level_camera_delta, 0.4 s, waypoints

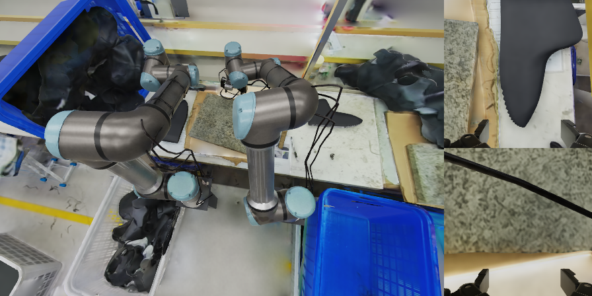R -1 934 685, 0 100 0, -94 0 35, 88. L -310 845 624, 0 100 0, -97 0 23, 88. Camera 981, -7 94 35, 100 8 0

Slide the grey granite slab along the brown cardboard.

R499536497 L500500500
